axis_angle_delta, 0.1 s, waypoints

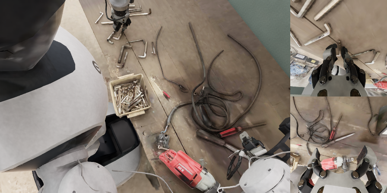R 460 -348 220, 55 14 -82, 26 -97 1, 120. L 305 371 25, -6 5 -100, 70 -71 -7, 13. Camera 145 -233 775, 14 30 -94, 91 -42 0

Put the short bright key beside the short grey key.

left position: 0.0 -0.4 4.4; rotation: -0.06 -0.95 -0.32 0.4; gripper: 1.2
